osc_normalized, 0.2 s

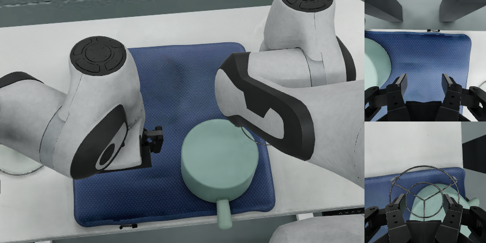R 304 -210 185, 0 0 -100, -99 15 0, 56. L 261 59 177, 3 -2 -100, 0 100 -2, 53. Camera -121 7 984, 48 -6 -87, -13 -99 0

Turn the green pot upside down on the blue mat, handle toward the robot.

[-0.040, 0.123, 0.003, -0.003, -0.001, 0.004, 0.62, 0.095, 0.078, 0.012, 0.000, 0.000, 0.000, -0.24]
